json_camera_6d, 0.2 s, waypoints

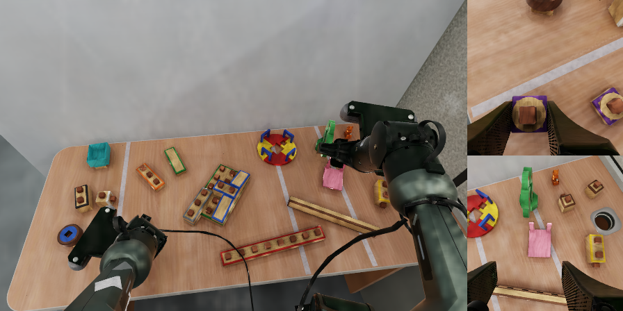R 251 8 565, 14 10 99, 97 19 -15, 58. L -248 224 590, -48 41 78, 30 -75 59, 30. Camera 657, 0 -60 -80
{"right": {"position": [0.251, 0.008, 0.565], "rotation": [0.207, -0.976, 0.070, 0.969, 0.194, -0.153], "gripper": 0.058}, "left": {"position": [-0.248, 0.224, 0.590], "rotation": [-0.827, -0.509, -0.237, 0.296, -0.754, 0.586], "gripper": 0.030}}

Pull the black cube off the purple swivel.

{"right": {"position": [0.237, 0.029, 0.574], "rotation": [0.314, -0.940, 0.131, 0.948, 0.303, -0.101], "gripper": 0.059}, "left": {"position": [-0.242, 0.213, 0.570], "rotation": [-0.851, -0.481, -0.211, 0.286, -0.761, 0.583], "gripper": 0.000}}
